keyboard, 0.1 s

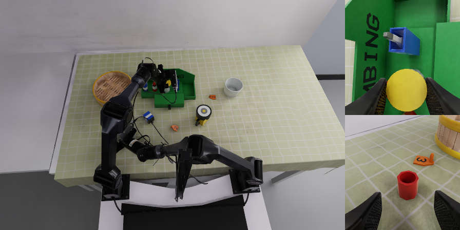R -279 954 418, -75 34 56, 60 0 80, 55. L -27 874 676, 35 86 36, 8 36 -93, 40. Camera 991, 0 88 48, 100 0 0

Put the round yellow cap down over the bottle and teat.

R> a1 f1 w2 L> i1 e1 j1 x40
